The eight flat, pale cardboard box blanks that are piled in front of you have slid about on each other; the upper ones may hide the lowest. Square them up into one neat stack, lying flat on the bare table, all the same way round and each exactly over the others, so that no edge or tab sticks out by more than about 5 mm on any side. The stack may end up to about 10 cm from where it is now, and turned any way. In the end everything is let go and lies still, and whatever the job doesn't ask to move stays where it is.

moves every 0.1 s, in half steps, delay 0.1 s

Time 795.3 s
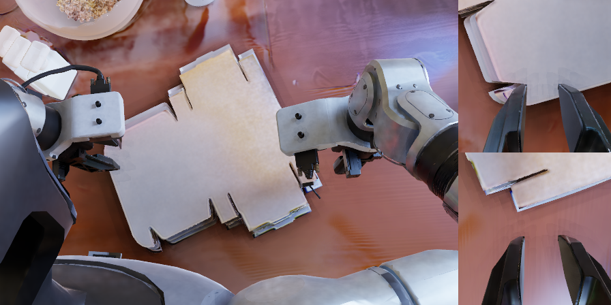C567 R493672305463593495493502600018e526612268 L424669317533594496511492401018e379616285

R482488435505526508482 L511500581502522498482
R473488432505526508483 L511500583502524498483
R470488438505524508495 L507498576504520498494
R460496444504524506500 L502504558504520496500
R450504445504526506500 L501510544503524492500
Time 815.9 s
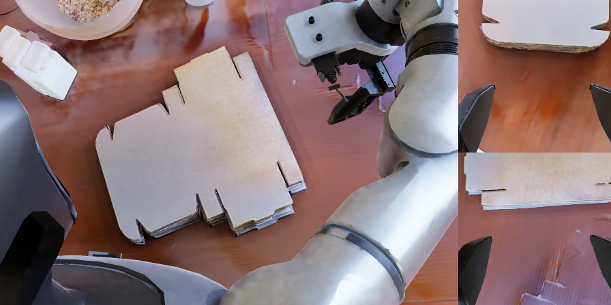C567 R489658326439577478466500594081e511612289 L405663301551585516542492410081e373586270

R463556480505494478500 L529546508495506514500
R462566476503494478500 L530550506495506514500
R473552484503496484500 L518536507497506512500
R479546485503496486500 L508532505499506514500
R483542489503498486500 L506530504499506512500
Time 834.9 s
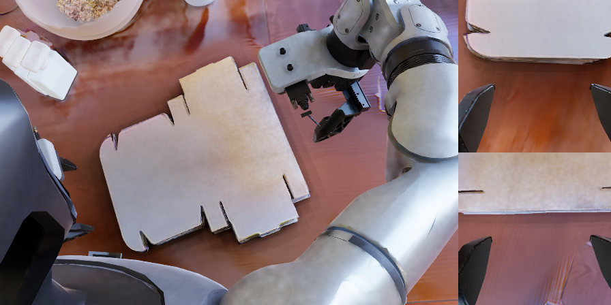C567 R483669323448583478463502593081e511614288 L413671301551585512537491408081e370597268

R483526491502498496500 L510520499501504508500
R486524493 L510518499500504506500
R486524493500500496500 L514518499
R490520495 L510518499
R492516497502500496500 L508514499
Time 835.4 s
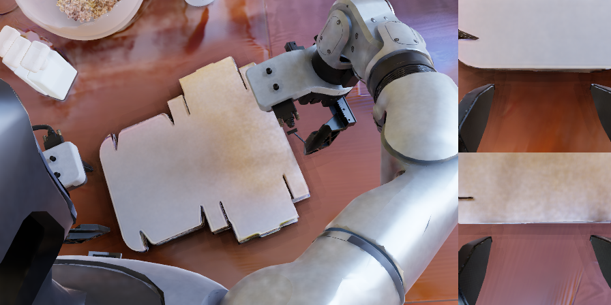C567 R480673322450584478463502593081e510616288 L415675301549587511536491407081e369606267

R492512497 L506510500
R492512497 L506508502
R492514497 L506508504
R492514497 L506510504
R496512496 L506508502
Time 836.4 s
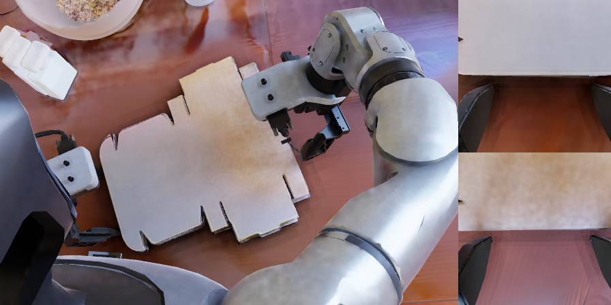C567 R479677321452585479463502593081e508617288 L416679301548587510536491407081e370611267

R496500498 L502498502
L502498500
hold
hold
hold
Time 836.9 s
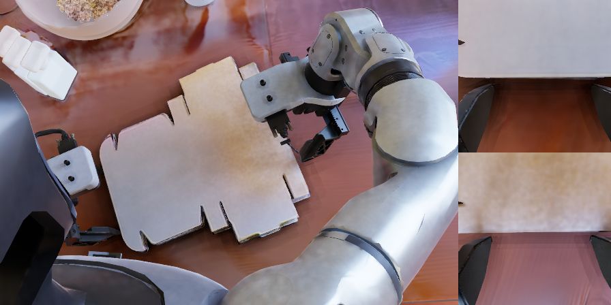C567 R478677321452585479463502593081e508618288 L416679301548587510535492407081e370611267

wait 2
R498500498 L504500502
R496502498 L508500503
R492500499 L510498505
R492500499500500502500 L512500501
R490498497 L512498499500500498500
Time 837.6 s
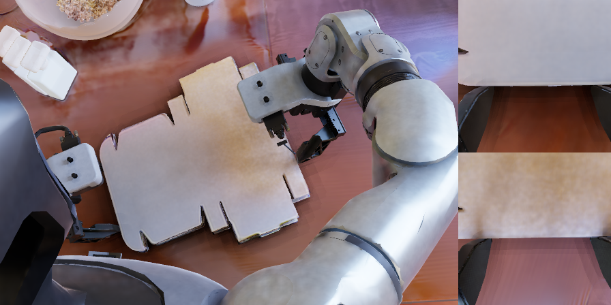C567 R477677321452585479463502593081e508618288 L418678302548587511535492407081e370612268

R488496497500498506500 L516496499500502494500
R488494499 L514492501501502492500
R488494501 L512492503502502494500
R486494505 L512492507502502494500
R485494509500500504500 L509492513502504494500
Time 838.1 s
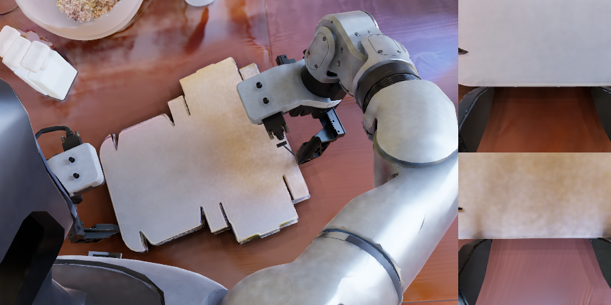C567 R477677321452585478463502593081e508618288 L418679302548587511535492407081e370612268

R483494509 L509494511502504494500
R484492507 L511494509502502494500
R486492505 L512494505
R486492503500498506500 L512494505
R486492503500498506500 L512494503
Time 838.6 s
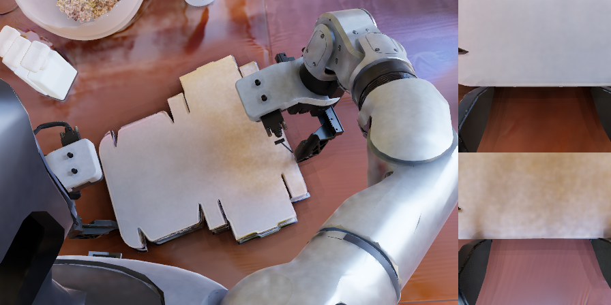C567 R477677321452585478463503593081e507618289 L417678303548587510534492406081e370612268

R486492503502498506500 L512494503
R486492503502498506500 L512494503
R488494503 L510494503
R490496501 L510494503
R490496501 L510494501
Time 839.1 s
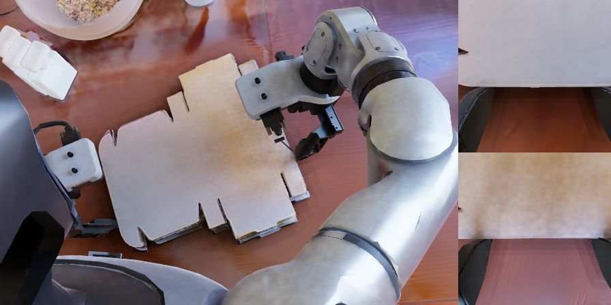C567 R477677322451585479463502593081e507618289 L417678303548587511534492406081e370612269

R490496503 L510494503
R488496503 L510496503
R492498503 L508498503
R494500502 L506500502
R498502502500500500500 L504502500500500498500
R500502502 L500502498498500500500
R502500502500502498500 L496502496
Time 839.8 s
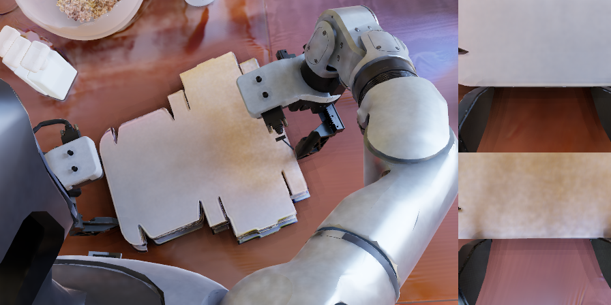C567 R477677322451585479464502593081e507618289 L417679304548587511534493406081e370613269

R508500501 L494504496498500502500
R506502502 L492502497
R508502501 L490504497
R508504501 L490504497
R508504499 L490506497
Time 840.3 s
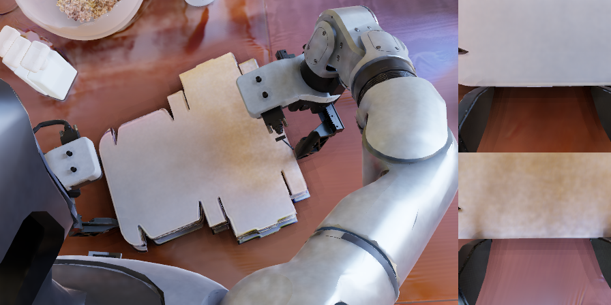C567 R477677322451585479463502593081e506618289 L417679304549586511534492406081e370612268

R508504501 L490506497
R508504499 L490506497
R506504500 L490506497
R506504500 L490506497
R506504500 L492506497
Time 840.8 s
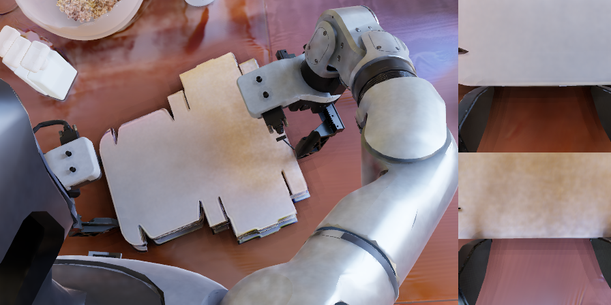C567 R477677322451584479463502593081e506618289 L417679304550586510534492406081e370612268

R506502500 L492504497
R506502500 L492504497
R506502500 L494504496
R506502500
R506502500
R504502498
hold
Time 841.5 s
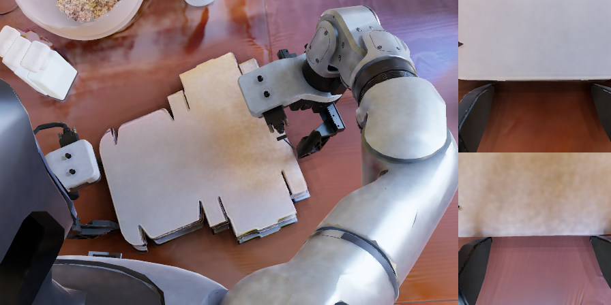C567 R478677323451585479464502593081e506618289 L416679303548587510534491406081e370612268

hold
hold
hold
R498502498
R496502498 L502500502
R494502498 L504498502
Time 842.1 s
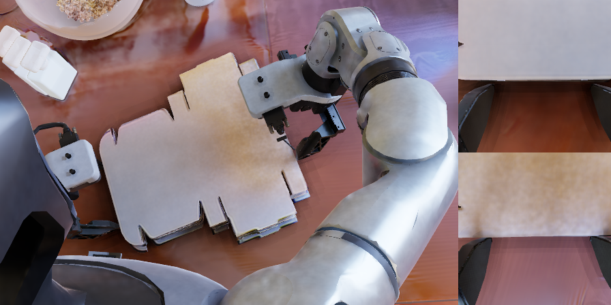C567 R477678322451585479464502593081e507618289 L416679303548587510534491406081e370612268

R492500499 L504498502
R490500497 L508498499500502498500
R490498497500500502500 L510498501
R490498499500498504500 L512496499502502494500
R488496499 L514496499502502494500
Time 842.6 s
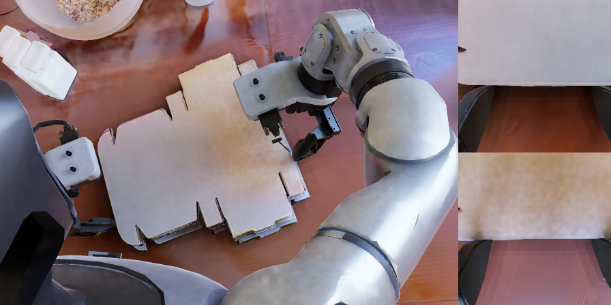C567 R476678322451585479464502593081e507618289 L416679304548587510534492406081e370612269

R488496497 L514494497502502494500
R488494497 L514494497500502494500
R489494493500498506500 L516494493500502494500
R489494491500496506500 L515494491
R488494493500496506500 L514494493
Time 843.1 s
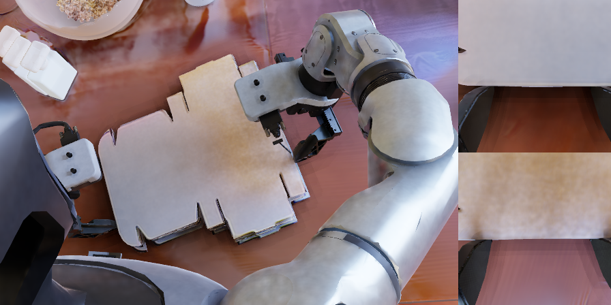C567 R477678321451585479464503593081e508618288 L417679303548587510534492406081e370612268

R486494495500496506500 L512494495
R486494497 L510494497
R486494499 L510494499
R486494499 L510494501
R486494499 L510494501
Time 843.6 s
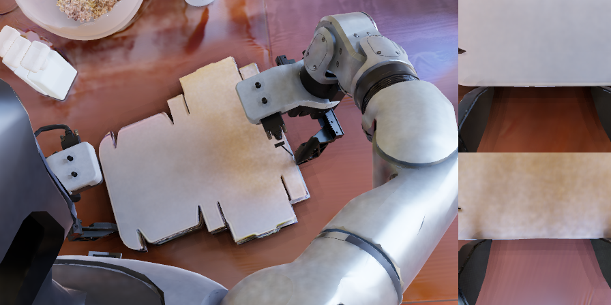C567 R477677321451585479464503593081e508618288 L417679302548587510534492406081e370612268

R486496499 L510494501
R488496499 L510494501
R488496499 L510496499
R490496499 L510496501
R490496501 L510496499502500496500
R488498501 L510496499
R492500503 L510498499502498498500
R496500502500498500500 L508500499
R500500502 L504502498
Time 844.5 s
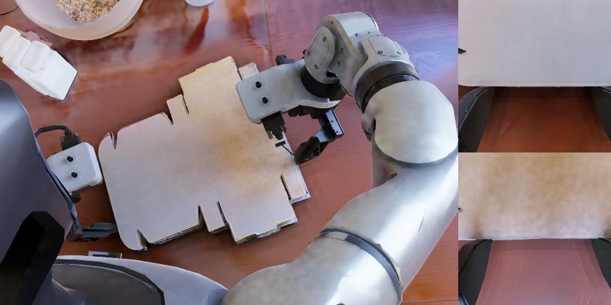C567 R477677321450584479463502593081e508618288 L417679302548587511535492407081e370612268

R502500504502500498500 L500502498500500500500
R506502506 L496502498
R506502504500500496500 L492504497498498502500
R512500505 L486502495
R518496507 L482500493
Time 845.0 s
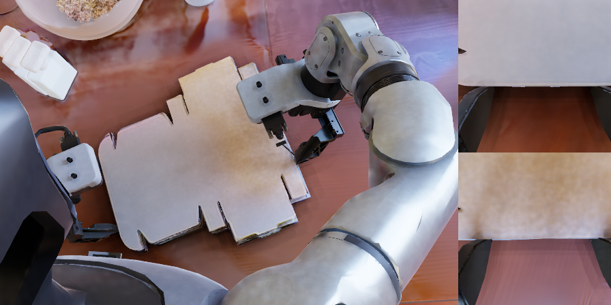C567 R477677321450584478463502593081e507618288 L417679302549587511535492407081e370610267

R531484514500502500500 L467488492500500502500
R543472519498504504500 L455480493500498502500
R554448525496504506500 L445458492500498500500
R560426524496506506500 L448438495504496496500
R555416520496506506500 L456428499504496496500
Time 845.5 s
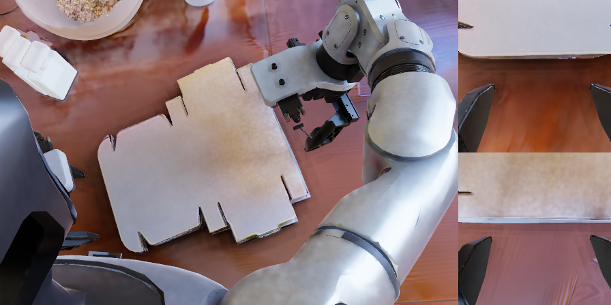C567 R482669324445580476460500592081e507616290 L409672298550586509533490406081e371597268

R551414517494506506500 L470424508508496493500
R531446510496504502500 L480454507504494496500
R522476507498506498500 L482486499500492498500
R520496503498506494500 L482506497498492504500
R514500503498506496500 L480508497497496508500
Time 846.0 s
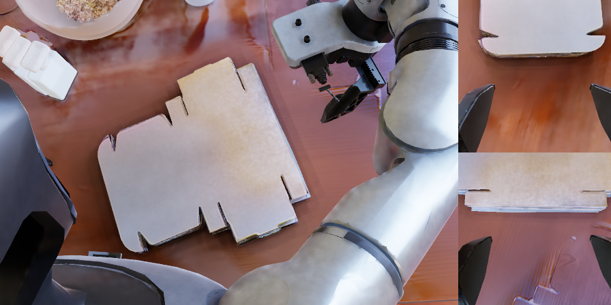C567 R487658326442578476461500592081e509612290 L408661299555582512533492406081e377581274

R516500503498506496500 L478510497497496508500
R514500503498506496500 L476510500497496508500
R512500503498504496500 L482508499498498506500
R506500502 L490506499
R504502500 L496504498
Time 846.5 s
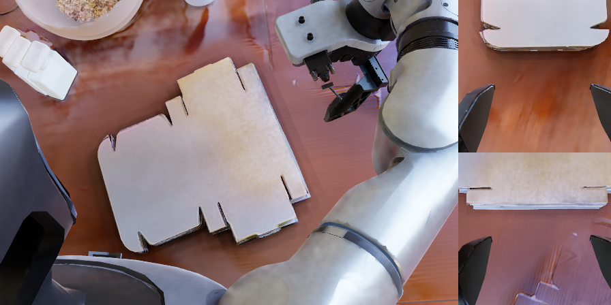C567 R488658327443578476462501593081e509611291 L406662299553584512534492406081e377581274

hold
hold
hold
hold
hold
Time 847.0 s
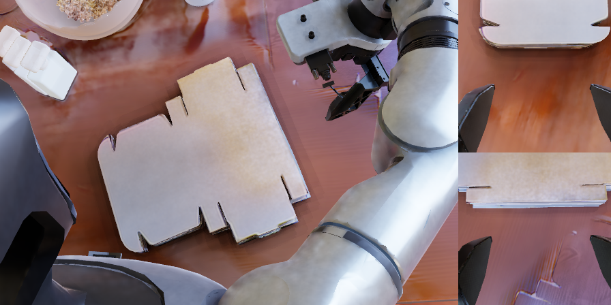C567 R488658327443578476463501593081e509611291 L405662298553584512535491407081e377581274

hold
hold
hold
hold
hold
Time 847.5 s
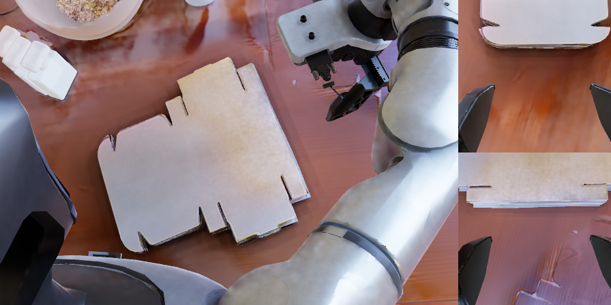C567 R488658327443579476463501593081e509611291 L405662299553584512535491407081e377581274

hold
hold
hold
hold
hold
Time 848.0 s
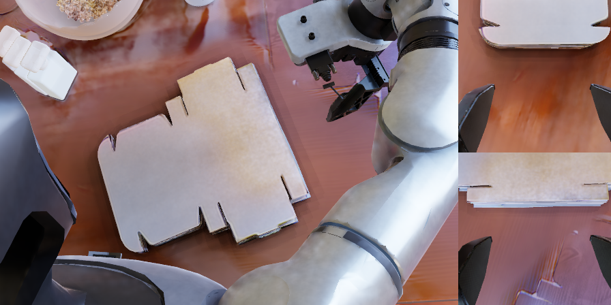C567 R489658326443579476463501593081e509611291 L405662299553584512535491407081e377581274

done
